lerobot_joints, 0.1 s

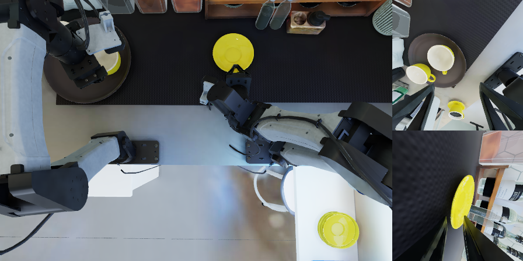R joints 55 76 12 15 45 -52, 237 -101 319, 84 -3 -54, 54 2 84, 30. L joints 6 72 72 -84 -3 67, 208 261 474, 10 6 -99, -87 -49 -12, 80. Camera -4 -5 997, 10 3 -99, 0 -100 -3
{"right_j1.pos": 54.7, "right_j2.pos": 76.3, "right_j3.pos": 11.6, "right_j4.pos": 15.3, "right_j5.pos": 44.7, "right_j6.pos": -52.4, "right_grip.pos": 31, "left_j1.pos": 6.2, "left_j2.pos": 72.2, "left_j3.pos": 71.9, "left_j4.pos": -83.6, "left_j5.pos": -3.0, "left_j6.pos": 66.8, "left_grip.pos": 82}

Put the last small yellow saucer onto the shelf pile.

{"right_j1.pos": 50.5, "right_j2.pos": 79.4, "right_j3.pos": 12.5, "right_j4.pos": 20.6, "right_j5.pos": 40.1, "right_j6.pos": -56.8, "right_grip.pos": 31, "left_j1.pos": 6.2, "left_j2.pos": 72.2, "left_j3.pos": 71.9, "left_j4.pos": -83.6, "left_j5.pos": -3.0, "left_j6.pos": 66.8, "left_grip.pos": 82}
